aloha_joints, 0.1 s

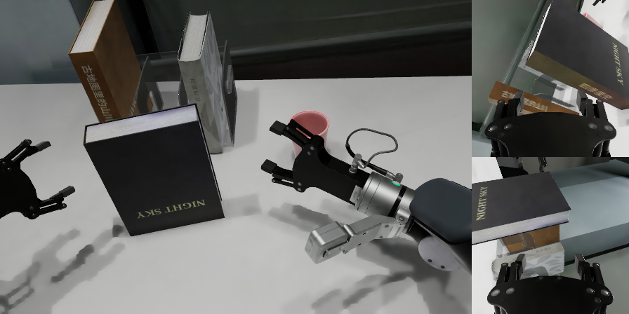R joints 44 41 -79 -55 -46 -47 -58, 498 -127 150, 40 89 21, 9 -26 96, 67. L joints -30 81 73 -116 1 -8 21, 431 179 182, 77 -62 -15, -41 -30 -86, 65. Camera -12 -214 675, 67 19 -71, 12 -98 -15
[-0.529, 1.420, 1.265, -2.028, 0.017, -0.146, 0.365, 0.98, 0.760, 0.718, -1.381, -0.955, -0.797, -0.826, -1.012, 1.00]

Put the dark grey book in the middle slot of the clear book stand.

[-0.672, 1.525, 1.144, -2.152, -0.371, -0.071, -0.065, 1.00, 0.755, 0.743, -1.385, -0.944, -0.820, -0.844, -1.047, 0.99]
